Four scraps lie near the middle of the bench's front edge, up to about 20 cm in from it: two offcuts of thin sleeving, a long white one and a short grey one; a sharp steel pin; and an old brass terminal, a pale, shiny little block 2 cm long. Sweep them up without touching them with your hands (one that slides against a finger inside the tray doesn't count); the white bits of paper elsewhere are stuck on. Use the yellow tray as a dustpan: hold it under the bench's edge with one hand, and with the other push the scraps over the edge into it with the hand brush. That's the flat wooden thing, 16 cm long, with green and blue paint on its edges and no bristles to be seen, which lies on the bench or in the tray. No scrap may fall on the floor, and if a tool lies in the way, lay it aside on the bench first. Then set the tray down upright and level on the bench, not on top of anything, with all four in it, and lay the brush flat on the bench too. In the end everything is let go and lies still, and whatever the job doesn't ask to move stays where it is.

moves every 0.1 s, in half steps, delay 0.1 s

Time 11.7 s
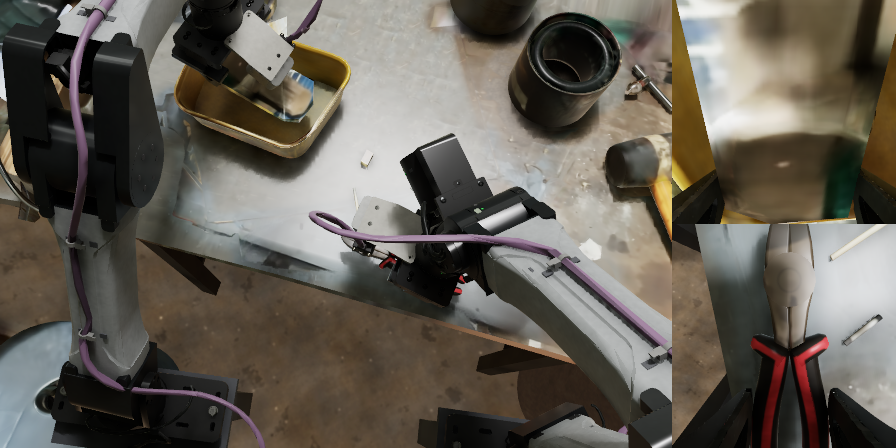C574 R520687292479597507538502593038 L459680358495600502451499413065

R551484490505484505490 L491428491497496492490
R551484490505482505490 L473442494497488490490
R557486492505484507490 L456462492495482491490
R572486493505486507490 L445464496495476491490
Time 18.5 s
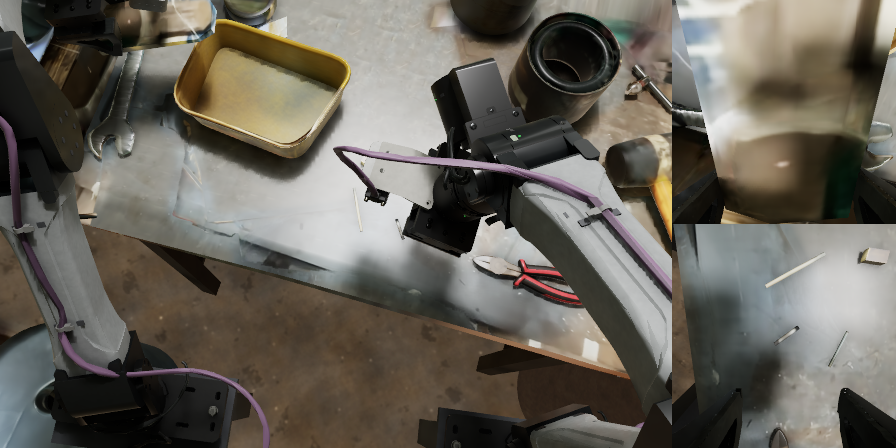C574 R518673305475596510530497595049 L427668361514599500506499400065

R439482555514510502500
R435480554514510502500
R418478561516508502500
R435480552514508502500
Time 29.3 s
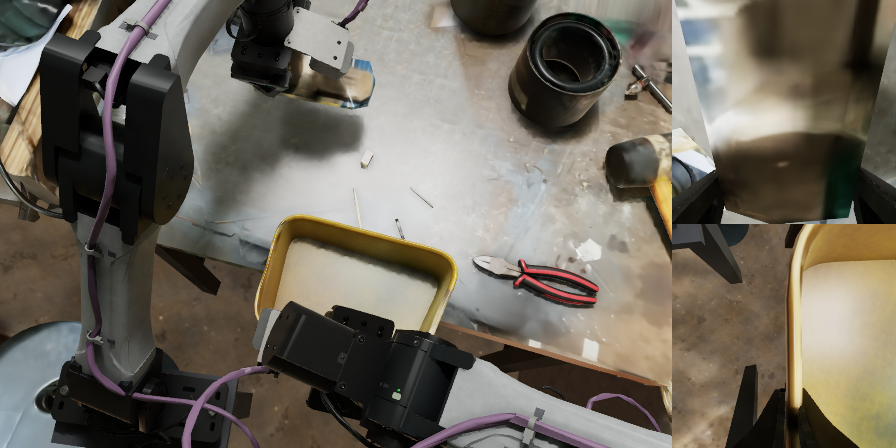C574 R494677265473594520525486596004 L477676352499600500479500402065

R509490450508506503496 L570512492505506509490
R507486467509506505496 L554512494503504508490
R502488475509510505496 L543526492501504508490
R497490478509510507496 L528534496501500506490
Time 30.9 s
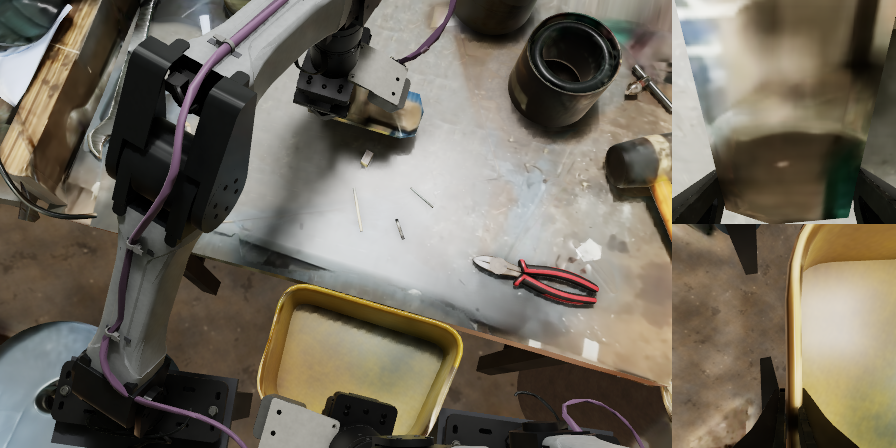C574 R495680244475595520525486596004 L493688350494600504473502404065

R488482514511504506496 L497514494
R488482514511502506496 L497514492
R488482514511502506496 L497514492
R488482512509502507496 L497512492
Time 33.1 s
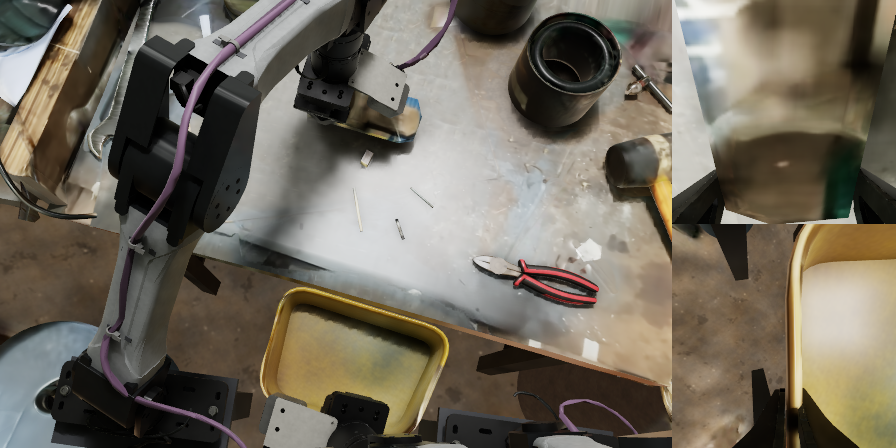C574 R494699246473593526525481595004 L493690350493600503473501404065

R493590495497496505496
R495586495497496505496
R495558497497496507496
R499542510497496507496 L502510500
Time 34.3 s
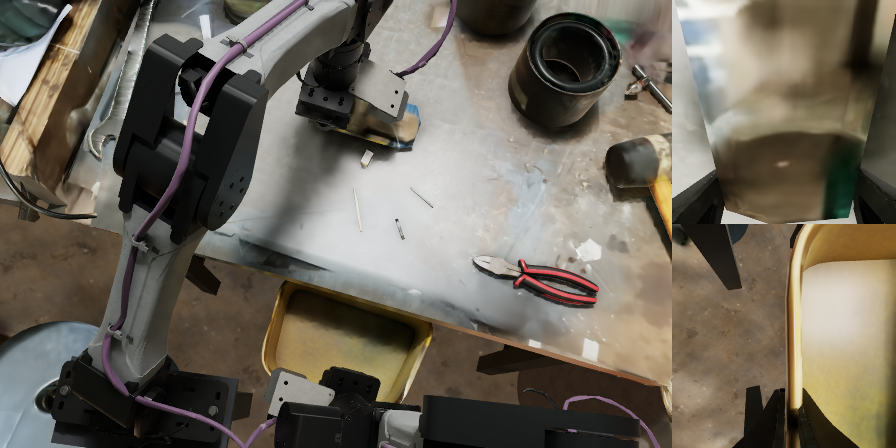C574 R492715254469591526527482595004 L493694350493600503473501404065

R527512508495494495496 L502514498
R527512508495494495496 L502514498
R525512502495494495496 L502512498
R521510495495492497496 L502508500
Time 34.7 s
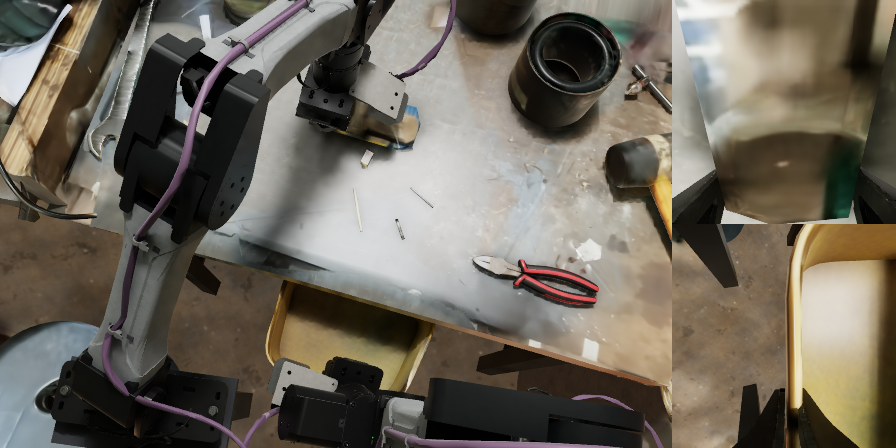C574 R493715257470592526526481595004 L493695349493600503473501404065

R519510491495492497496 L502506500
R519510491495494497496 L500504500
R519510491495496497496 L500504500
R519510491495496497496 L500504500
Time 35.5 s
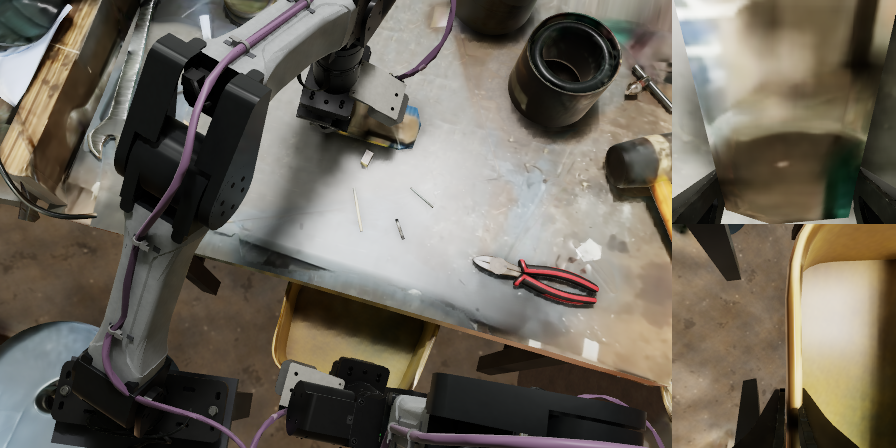C574 R495716256470592524524483596004 L493696350493600503473501404065

hold
R504502499
R504502499
R504502499
R504502499
R504502499
R504502499
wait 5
L497500492
L496500484
L491500469
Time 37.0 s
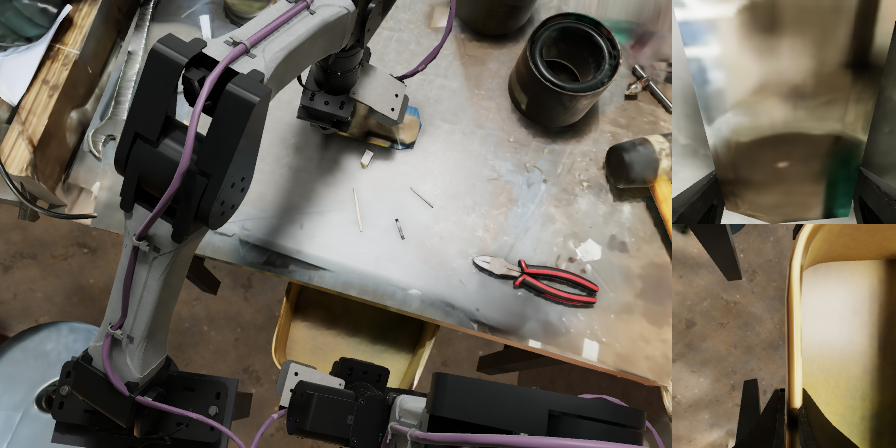C574 R495717256470592524523483596004 L493696349494600503474502404065

L487498453
L483500442
L484498444
L484498446
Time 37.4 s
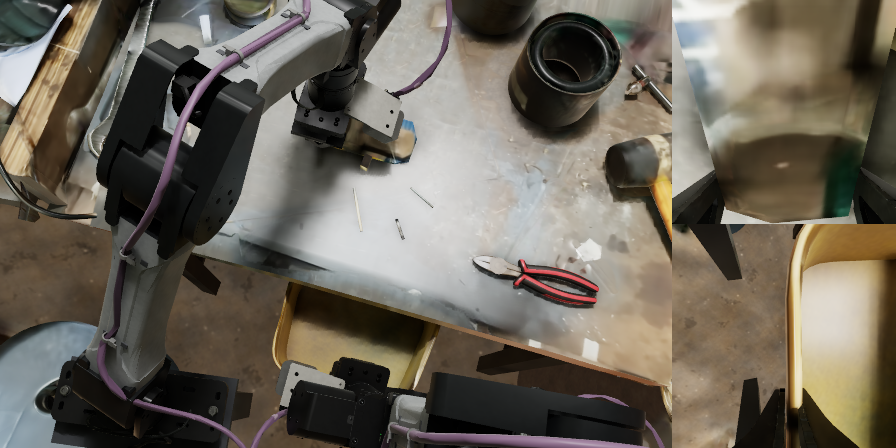C574 R495717256470593524523483596004 L491696343493600504473502404065

L486492445
L486484433
L480484422
L489488437
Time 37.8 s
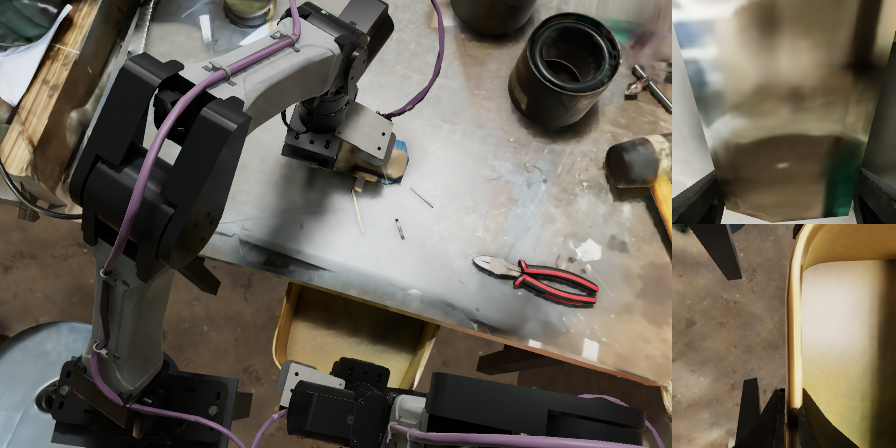C574 R495717256470593524523483596004 L488696334491600504473501404065

L496482456501498494490
L491484453501498494490
L493482451501498492490
L493486451501498492490
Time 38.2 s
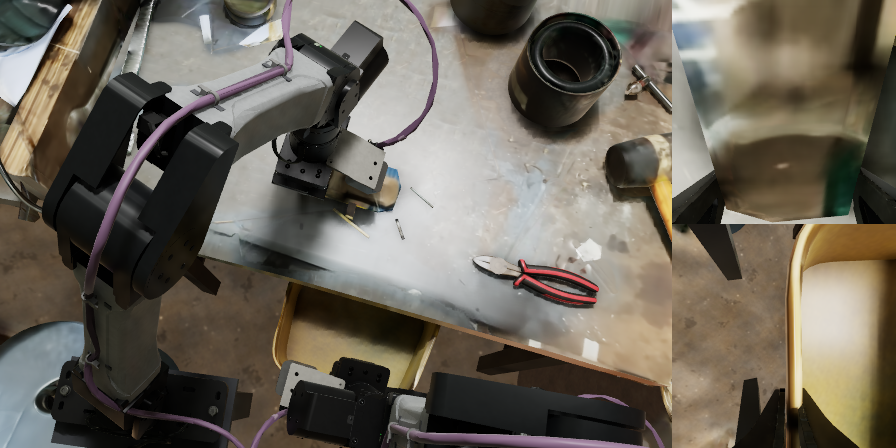C574 R495717256470593524523483596004 L485696326490599503472500404065

L495488450501498492490
L497492452501498492490
L497494450501498492490
L497498450501498492490
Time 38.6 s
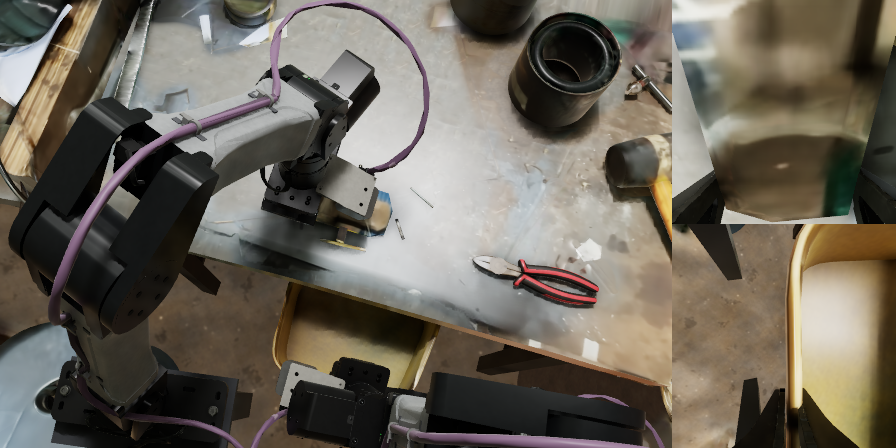C574 R495717256470593524523483596004 L483696318490599504472501404065

L494500448499496492490
L492496445497496494490
L489500441495496495490
L489498437493498495490
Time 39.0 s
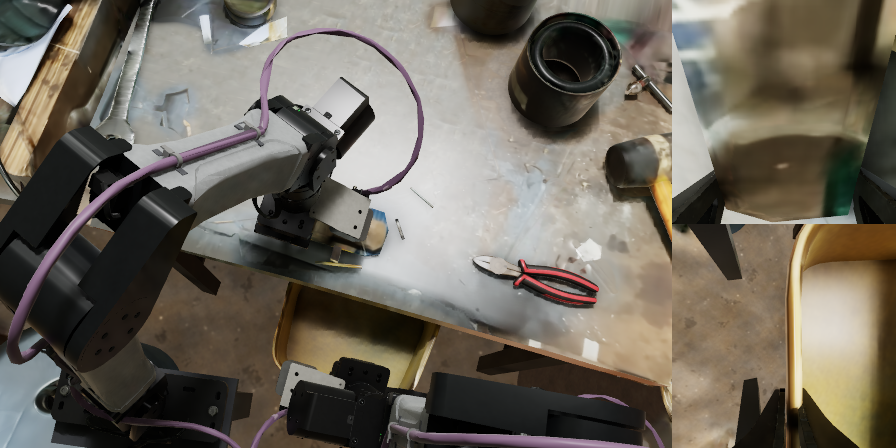C574 R495717256470593524523483596004 L481696311491599506472503404065

L490490435495498495490
L489490437493496495490
L492486449491498495490
L499488468495496495490
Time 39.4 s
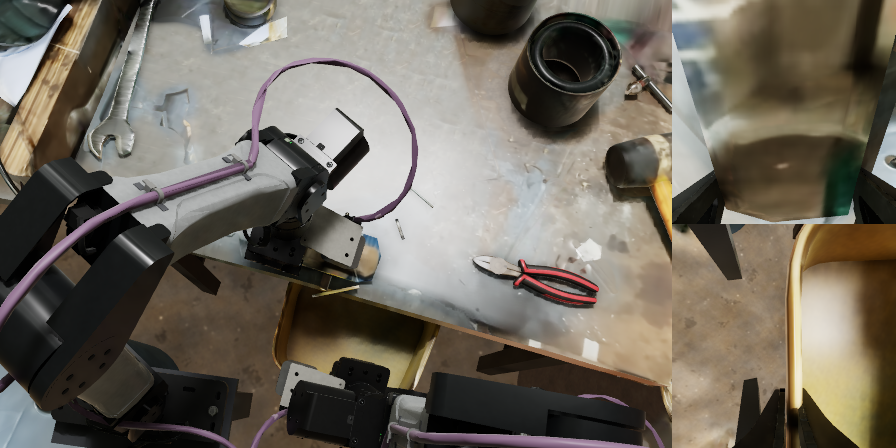C574 R495717256470593524523483596004 L479696303491599505471502404065

L497490468497496492490
L500492472499496492490
L500496476499496492490
L505494479499496492490
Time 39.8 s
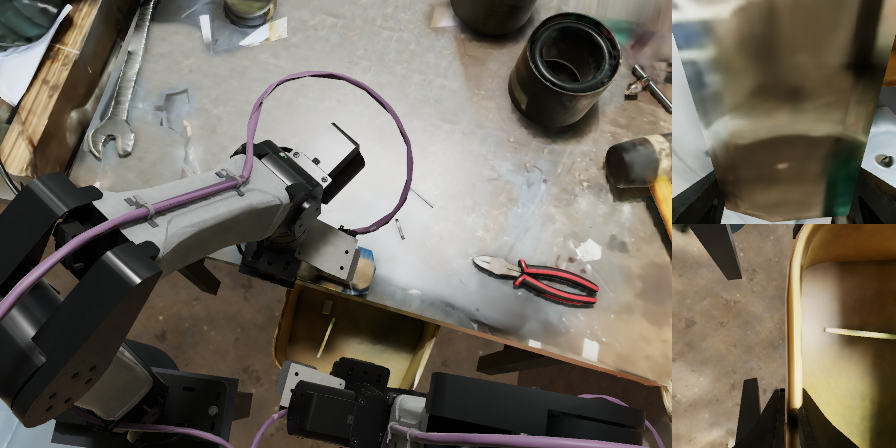C574 R495717256471593524523483596004 L477696299490599504472501404065

L505490479499498492490
L505492477499498492490
L505492481499498492490
L506492489499498492490
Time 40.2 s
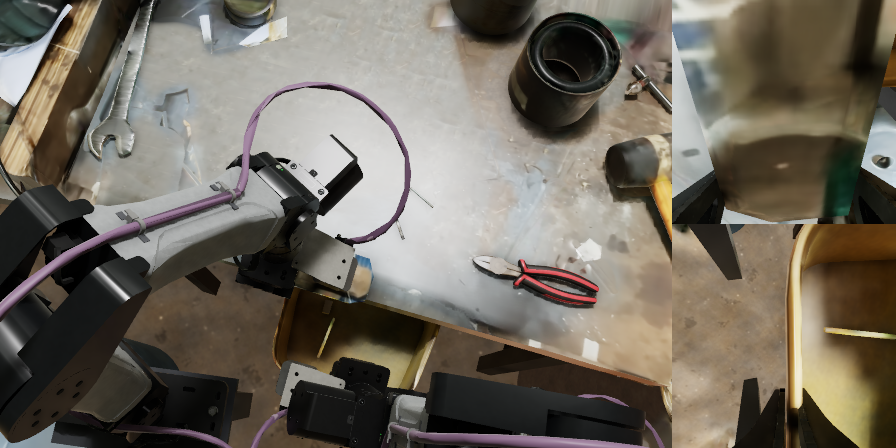C574 R495717256471593524523483596004 L477696296491599504472501404065

L509490495499498492490
L510490497499498492490
L510490497499498492490
L500500500500500500490
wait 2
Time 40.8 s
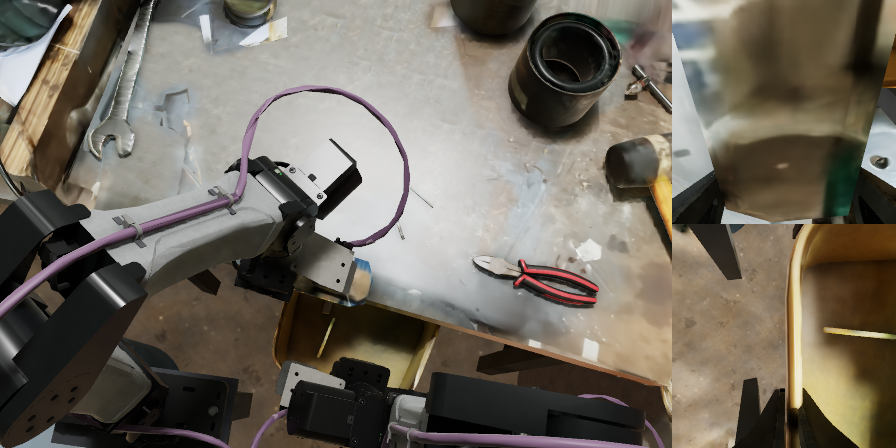C574 R496717256471593524523483596004 L476696295491600504472501404065

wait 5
L502482502
L503466504
L517456520
L535448543
L554456565505500495490
L557476570
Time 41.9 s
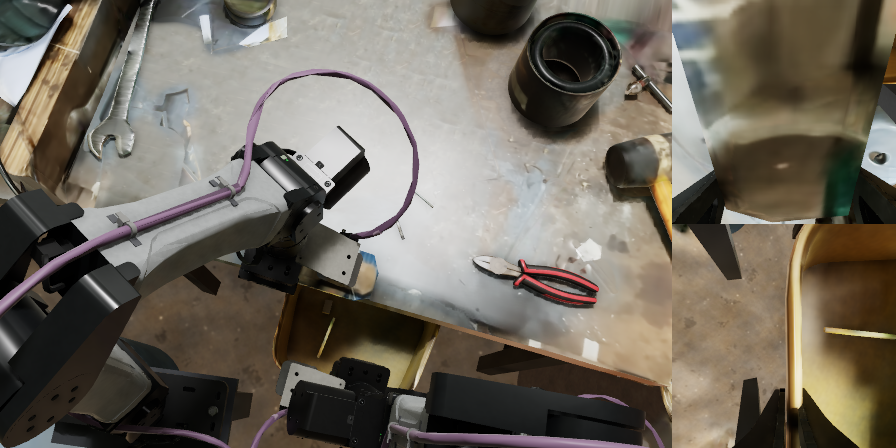C574 R496717256471593524523483596004 L479691298491600504472501404065

L550490561
L550492563
L552488567500500502490
L551486569
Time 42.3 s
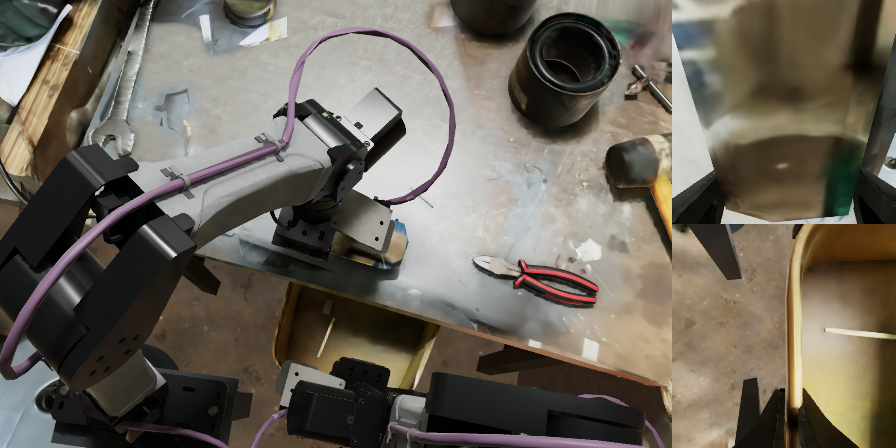C574 R496717256471593524523483596004 L489691308491599504472501404065

L551488569
L547488570
L544490568
L545488570
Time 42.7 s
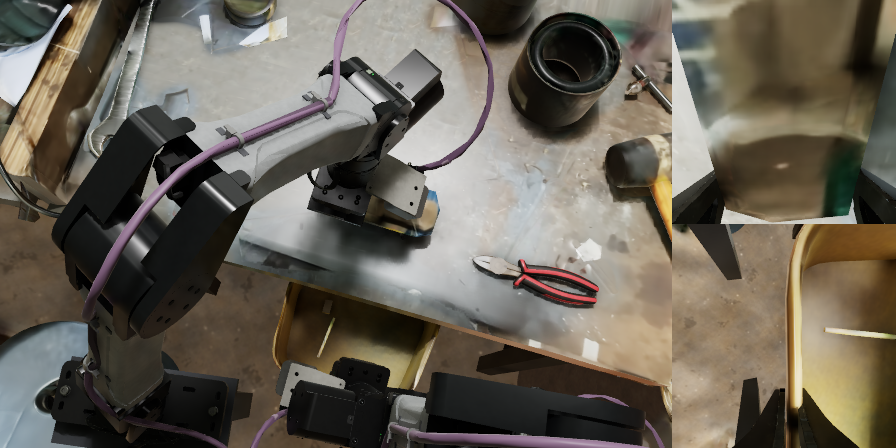C574 R496717256471593524523483596004 L499690319491600504472502404065

L541488569
L538490567501498504490
L531496558
L519502548
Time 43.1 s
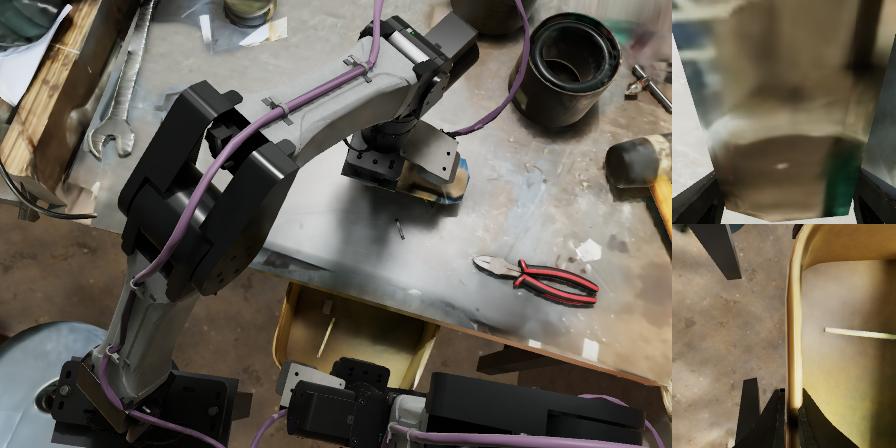C574 R496717256471593524523483596004 L508690329492600505472503404065

L512504539499498506490
L502500526
L495506519
L492510513
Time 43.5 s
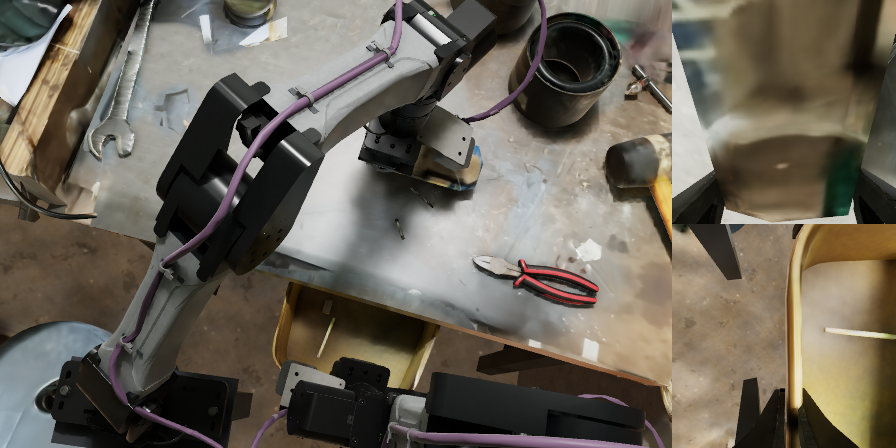C574 R496717256471593524523483596004 L512691333491599504472501404065

L494516515
L494518517
L494520517
L497518519
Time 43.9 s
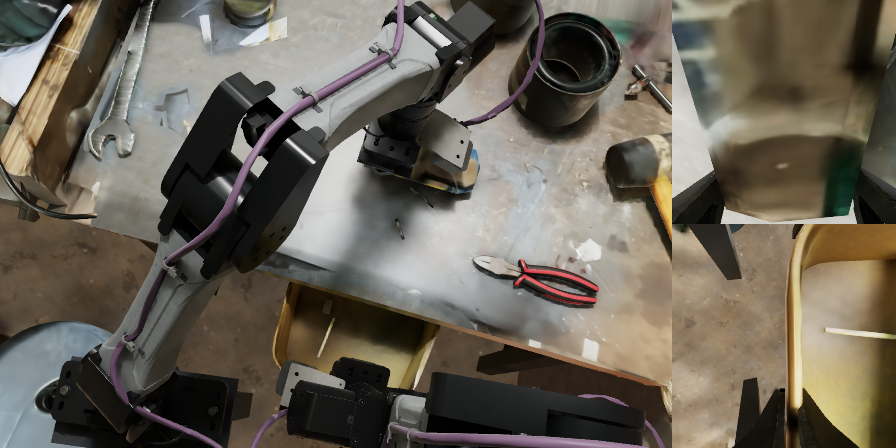C574 R496717256471593524523483596004 L512693333489599503472500404065

L497520519
L494520517
L492518515
L492512515
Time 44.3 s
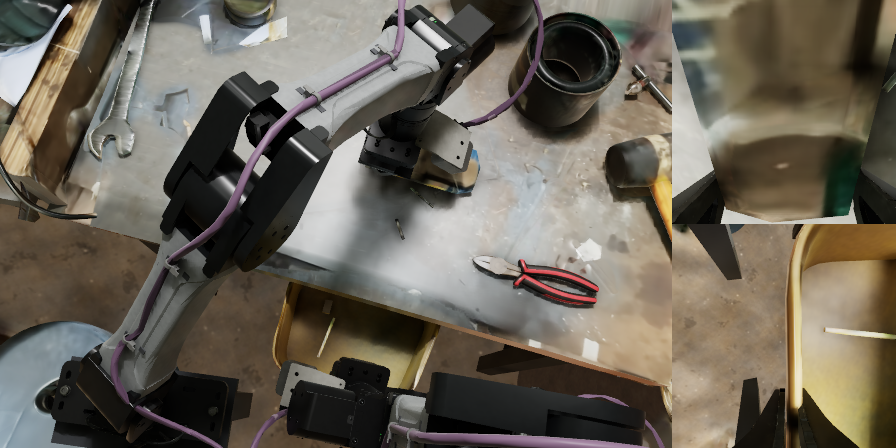C574 R496717256471593524523483596004 L512695334490599503472500404065

L492508515
L492508515
L492508513
L494506511
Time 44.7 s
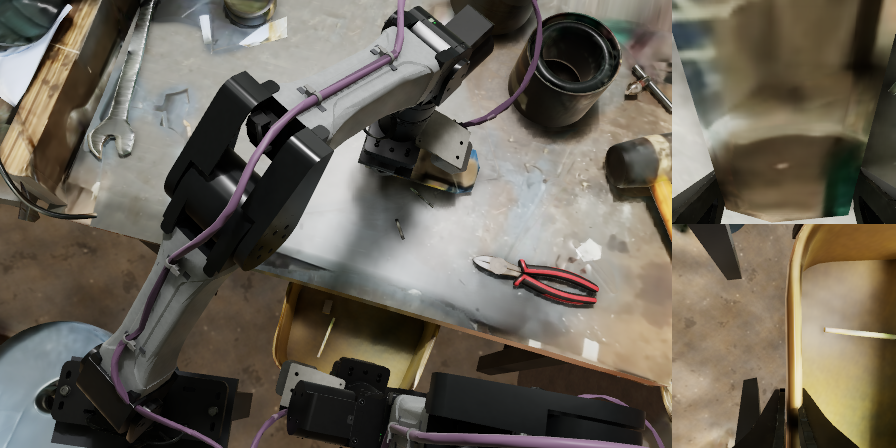C574 R496717256471593524523483596004 L512695334490599504472501404065

L495504507
hold
hold
hold
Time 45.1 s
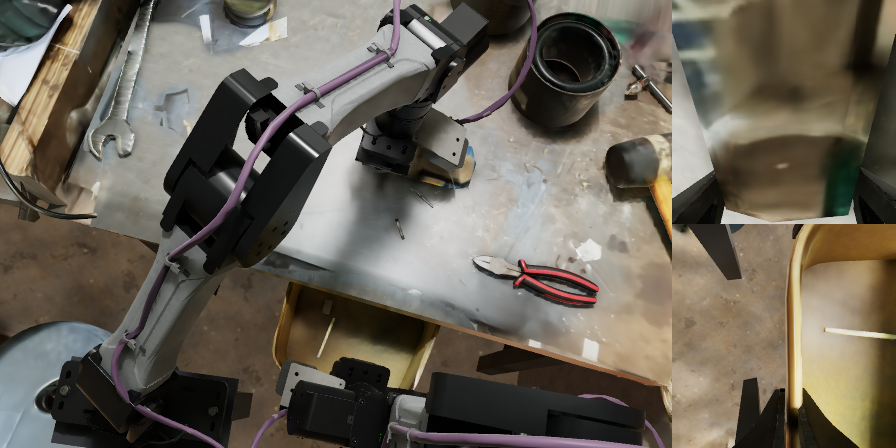C574 R496717256471593524523483596004 L511696335489599504473501404065

L499500492
L496504484
L491504469
L487502453
L481502440
L482500432494500503490
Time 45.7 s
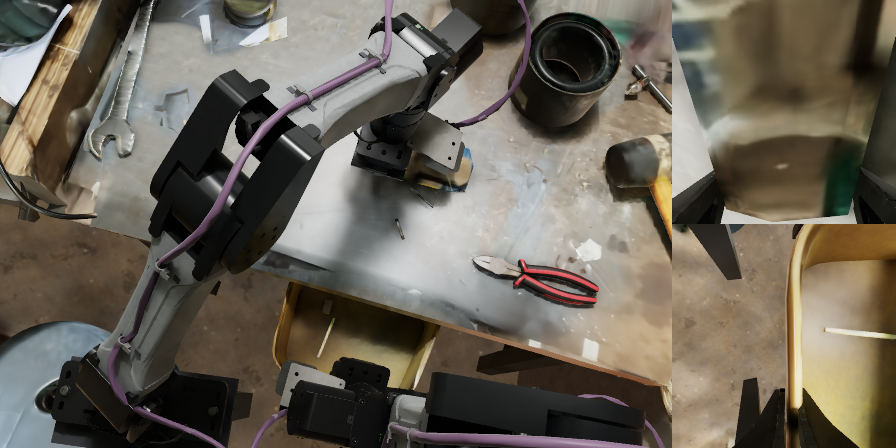C574 R496717256471593524523483596004 L510696333491599506473504404065

L486496429494500503490
L487498425
L485498411494500503490
L488496419494500503490
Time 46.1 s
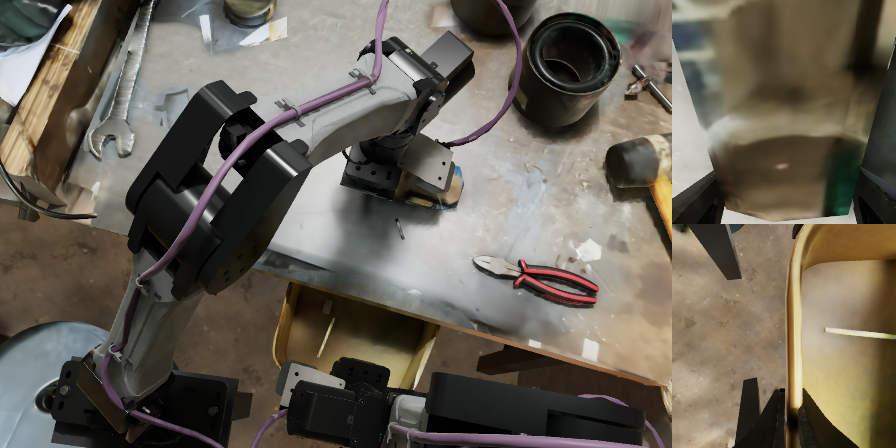C574 R496717256471593524523483596004 L507696326490599506473503404065

L494486416
L486486407
L494492420
L497490440
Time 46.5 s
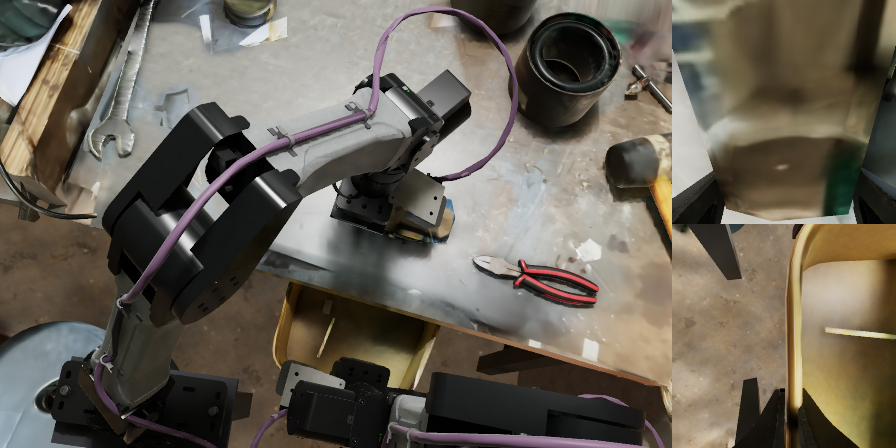C574 R496717256471593524523483596004 L503696315487599505472501404065

L493488442499496494490
L493486438
L495490436
L495492436
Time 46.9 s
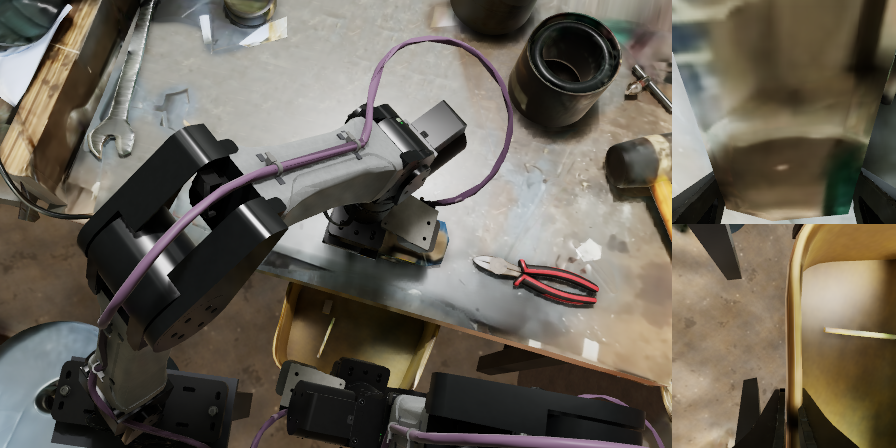C574 R496717256471593524523483596004 L501696308487599505472501404065

L497496438499498494490
L495492438499496494490
L499488452497496496490
L499482454495496497490
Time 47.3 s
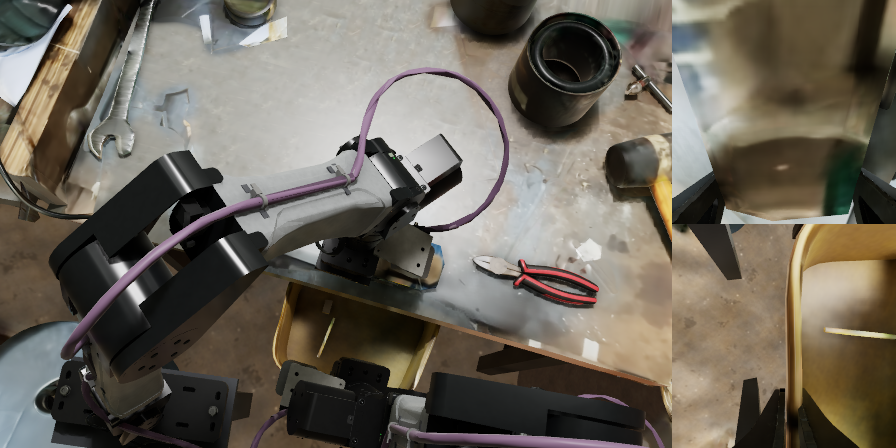C574 R496717256471593524523483596004 L499696300488599506472503404064

L500486458495496497490
L496486456495498497490
L496490460
L499486466497498494490
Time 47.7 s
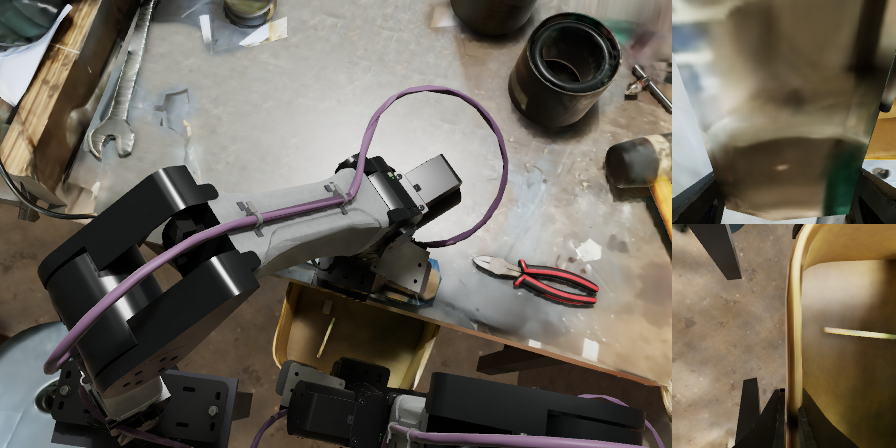C574 R496717256471593524523483596004 L498696295487599505472502404064

L502488469499498494490
L501492467499498494490
L504494471499498494490
L504496475499498494490
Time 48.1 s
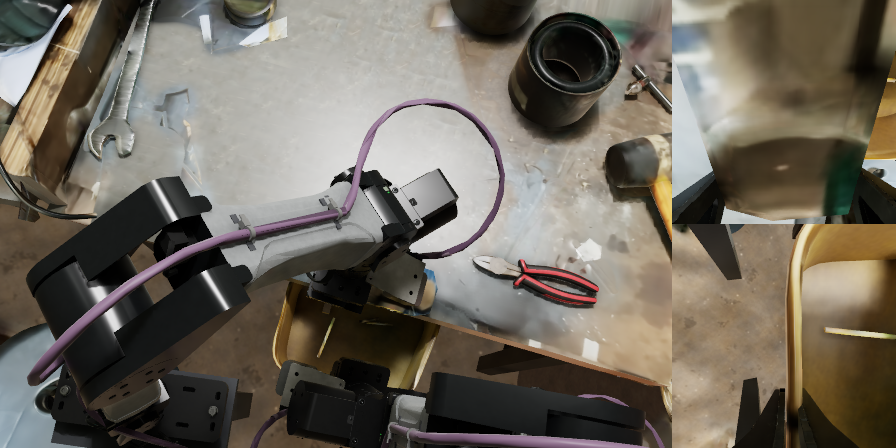C574 R496717256471593524523483596004 L497696292487599505472502404064

L505496481
L506496483497498494490
L506496483
L506494483
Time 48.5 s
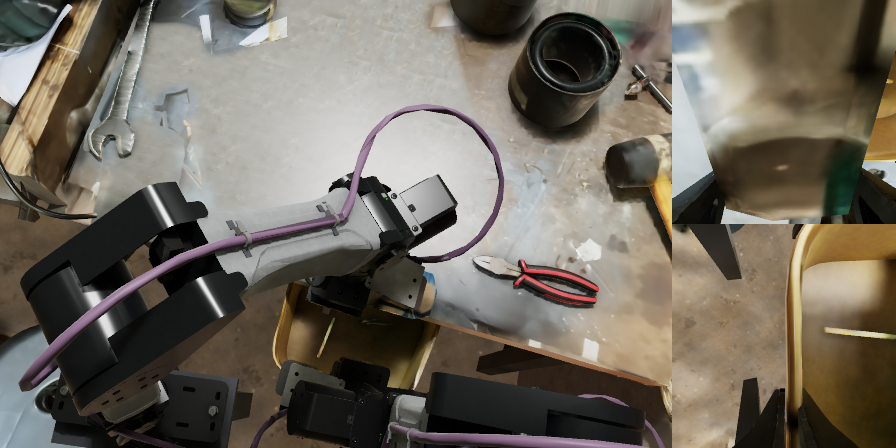C574 R496717256471593524523483596004 L497696291488599506472503404064

L500500500500500500490
L500500500
hold
hold
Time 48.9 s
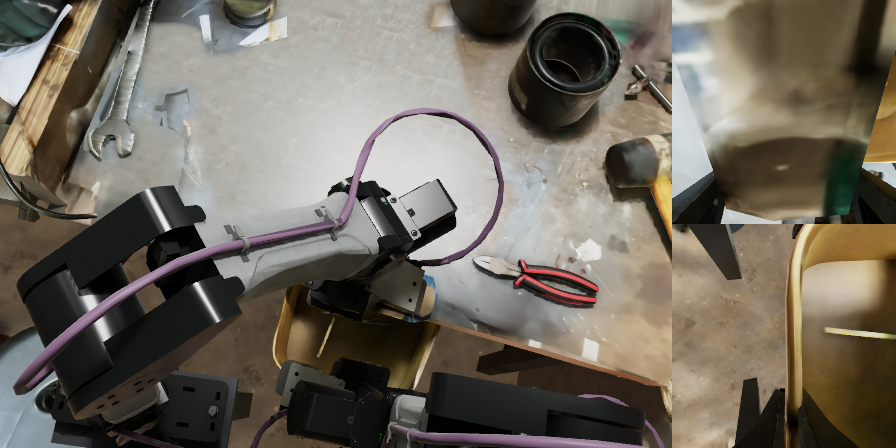C574 R496717256471593524523483596004 L497696290488599506473502404064

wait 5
R496502484 L499482504
R493504469 L499466504
R491504453 L484452516
R490506447 L472440530502498498490
R492494459 L454446547504496497490
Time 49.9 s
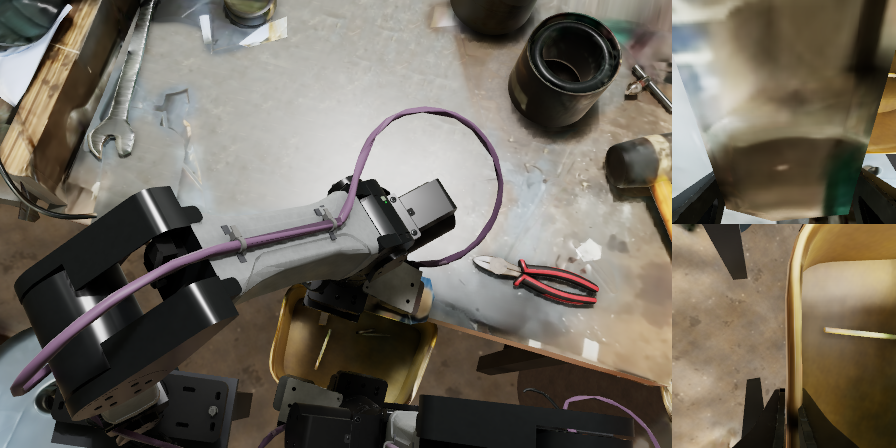C574 R495717251470593523521483596004 L495695290487599505473501404064

R494482471500508500496 L440460559
R498478484500508498496 L439474553500500500490
R499456494502508500496 L433484550500502502490
R498438500 L428486549
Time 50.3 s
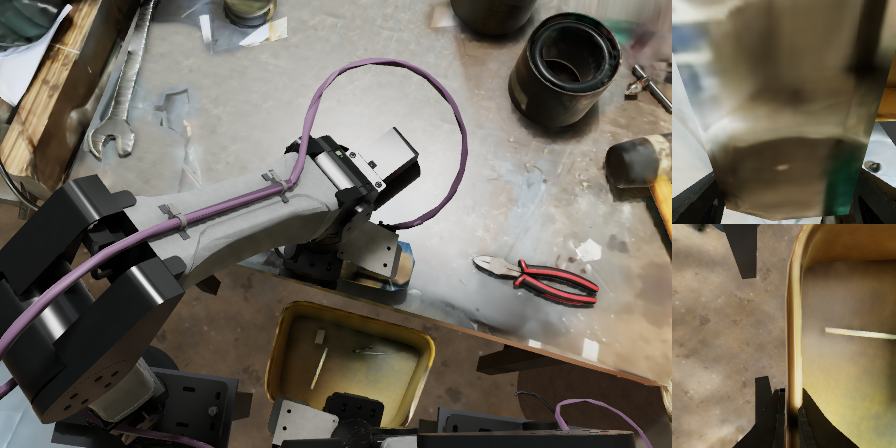C574 R494716245470593522522484596004 L488690299489599505479502402064

R502432502 L432486548500504502490
R505428503 L433484552502504502490
R514430502503500492496 L431484555502504502490
R519436503502500490496 L435484552
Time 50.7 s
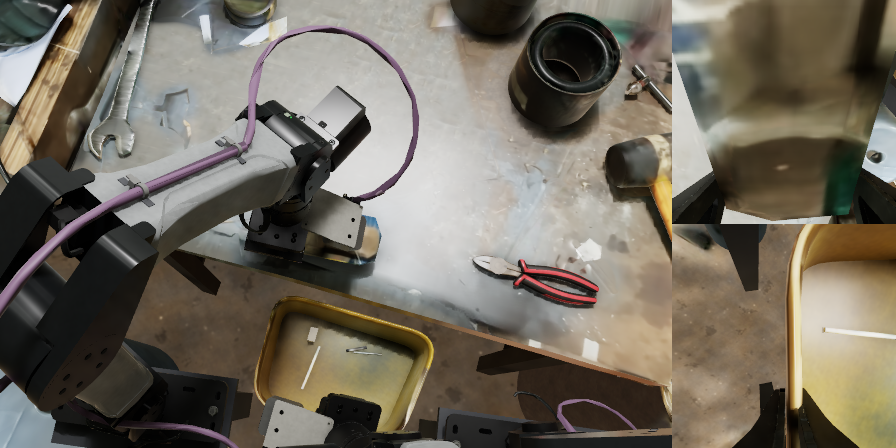C574 R491705245467592523524485596004 L477690306488599502481500402064

R519432503502500490496 L434484556504504501490
R517430504502500490496 L434482560504504499490
R516432502502500490496 L438482562504504499490
R515428504503500492496 L439482568506504499490
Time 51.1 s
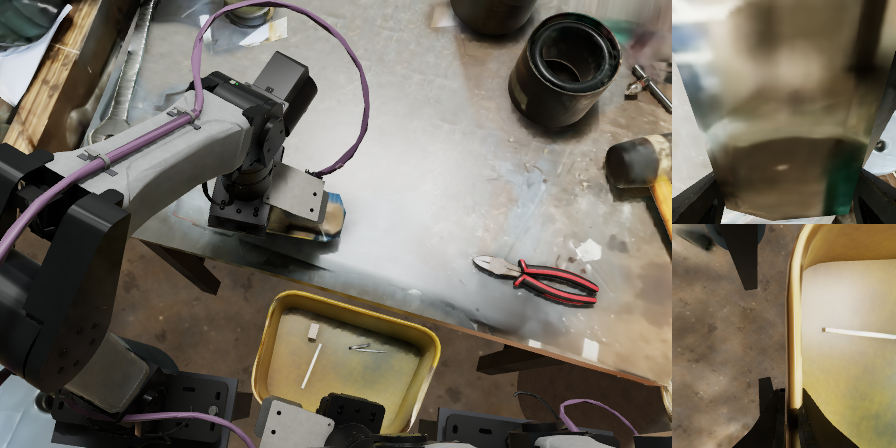C574 R492694245468592523524485596004 L465690313487599501485499401064

R517426508503500492496 L437486568504504501490
R518428510503500493496 L438490562
R520436527503500493496 L436492562502504502490
R525444545503498493496 L435490564
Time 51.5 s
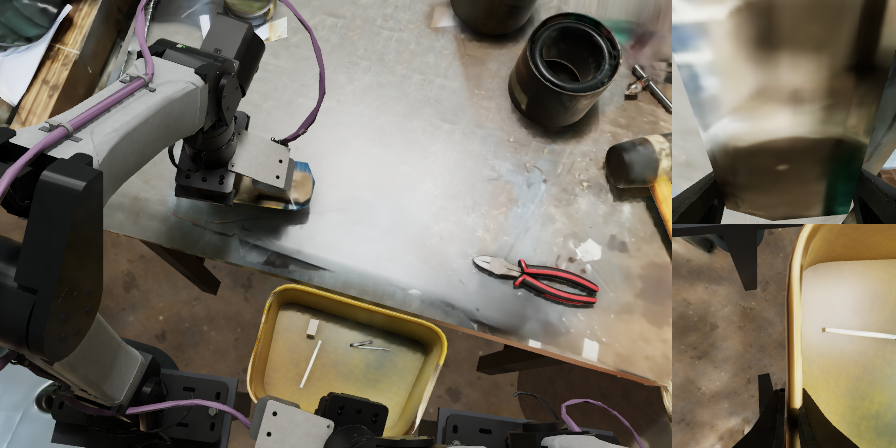C574 R492684245468592523524485596004 L455689322487599502487500401064

R526456551503498493496 L440490559502504502490
R525468557501494494496 L449498550
R520476564499490496496 L459506538
R516480564500490498496 L468510531500504502490
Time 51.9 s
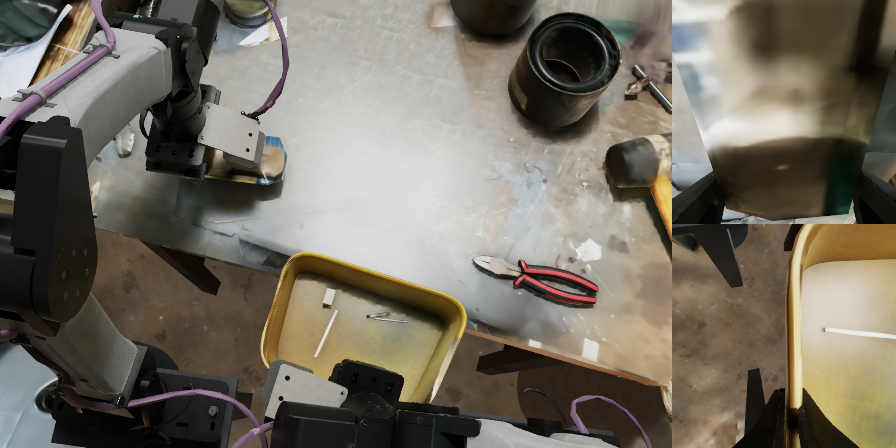C574 R496679255472592526528482594004 L446689329487599502488501401064

R510482565500486502496 L478512528
R502482566501484504496 L485512524
R496482565499484506496 L491510522504504501490
R490484570501484508496 L490510518
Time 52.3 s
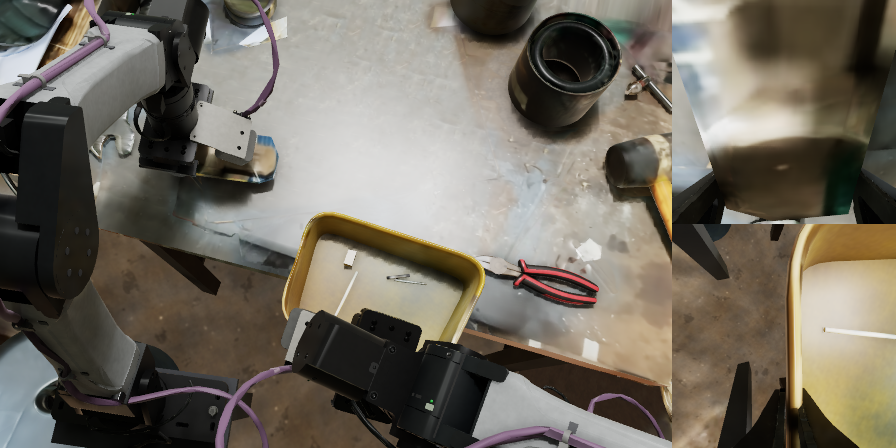C574 R501679268475594525530482594004 L444692331487599501488499401064

R483486573501482508496 L490512514
R478484572503484510496 L489512510
R477482578503484510496 L489516508
R475480578504484512496 L488518504
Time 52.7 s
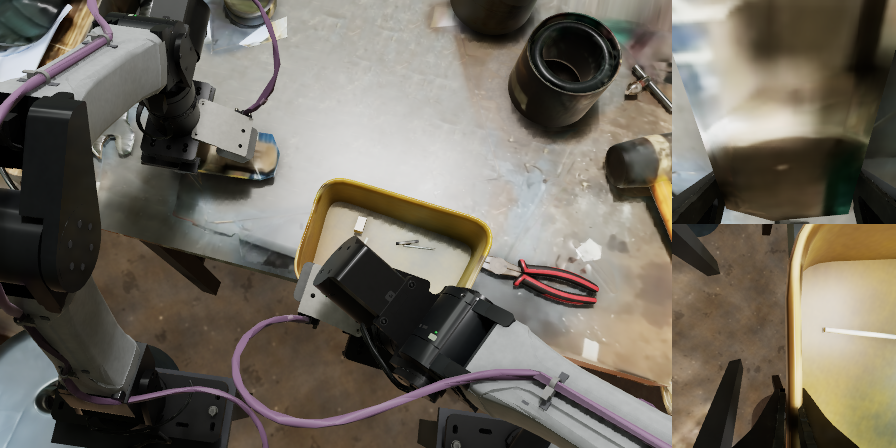C574 R504681279477594524529483594004 L444693333488599503487501401064

R477482578504486512496 L490518501
R476480554506486511496 L490514499
R476488540506486511496 L490508501
R477496534504488512496 L490504501
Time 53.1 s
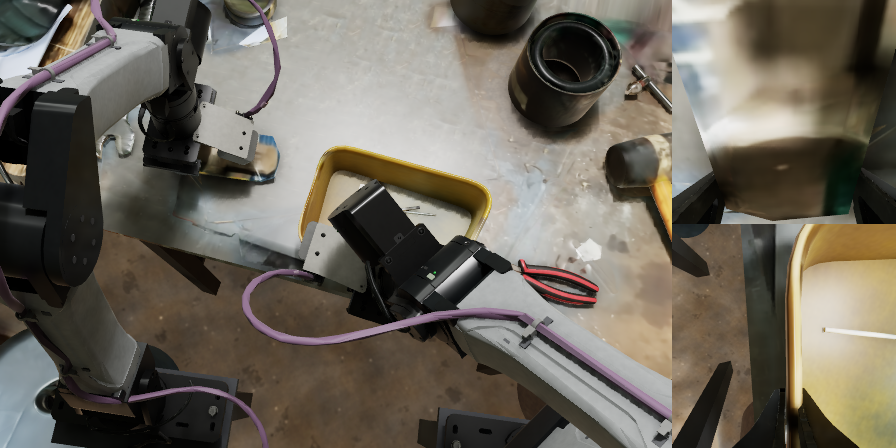C574 R504681289477594524527483595004 L444695333488599503487501401064

R477500536504490512496 L490504501
R479498535504492512496 L490504501
R476492530506492511496 L490504499
R473492524506492511496 L490502499
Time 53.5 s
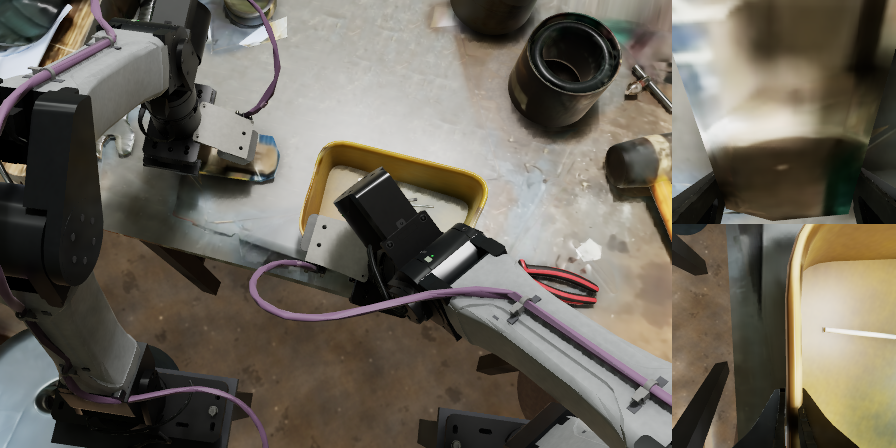C574 R505684293476594523526483595004 L444695333488599503487501401064

R474496518504494512496 L494500501
R478500515504494512496
R481504511501494510496
R485504506499494508496
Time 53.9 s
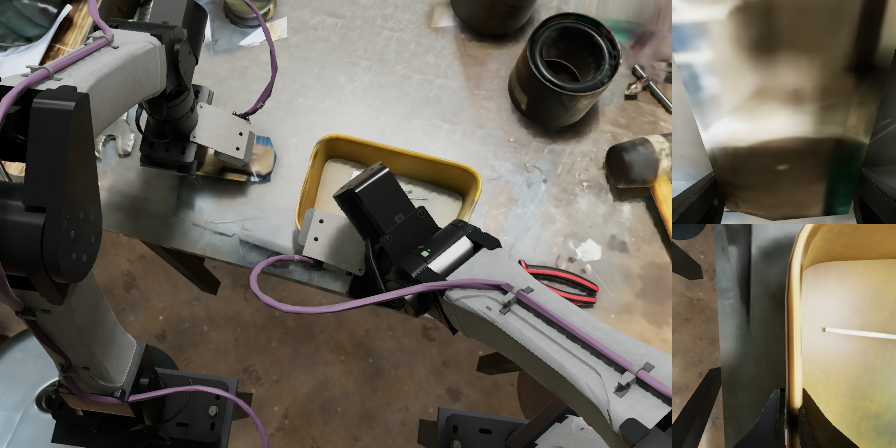C574 R503685295475593525525482595004 L443696333487599503486501401064

R486502502499494508496
R488500500499496508496
R490500498497496507496
R490500498497496507496
